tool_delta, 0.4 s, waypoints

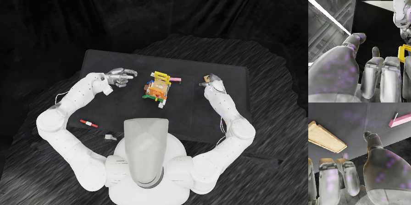R 341 1227 524, -26 95 18, -76 -9 -64, 61, tips -53 -61 201, -51 -134 202, -24 -78 98, -3 -82 92, 18 -87 80. L -121 955 445, 92 -24 -31, 38 71 59, 31, tips -45 73 197, -45 112 197, -25 75 101, -5 78 96, 15 80 86. Camera 1288, -1 96 30, 100 1 0

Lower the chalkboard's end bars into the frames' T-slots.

R530452501515513519503i500500500r500500500 L500500500500500500502t500501500i500500500l500500500
